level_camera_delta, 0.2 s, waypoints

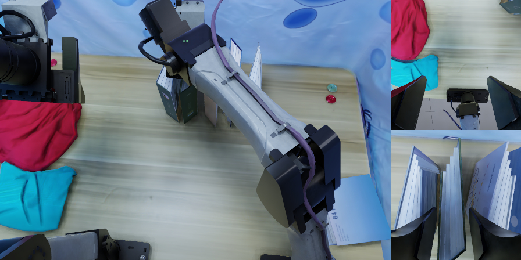R -35 562 387, 5 76 65, 100 -1 -6, 44. L -267 423 242, 2 90 43, 100 1 -8, 87. Camera 730, -4 93 37, 100 4 0

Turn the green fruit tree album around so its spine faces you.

R500500495498499500456
